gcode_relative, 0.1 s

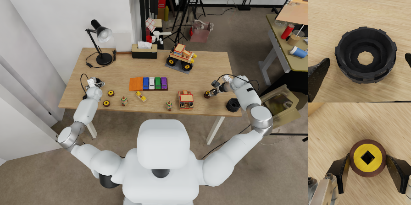R 665 -383 41, 34 37 -86, 74 -68 0, 51. L 754 522 32, 74 28 -61, 35 -94 0, 97. Camera -171 20 1177, 55 2 -84, 2 -100 -1

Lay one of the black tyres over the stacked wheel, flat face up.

T1 G91 G1 X0.0 Y0.0 Z0.0 A0.0 B0.0 C0.0 S37.7
T2 G91 G1 X6.5 Y2.7 Z-5.0 A0.0 B0.0 C0.0 S97.8
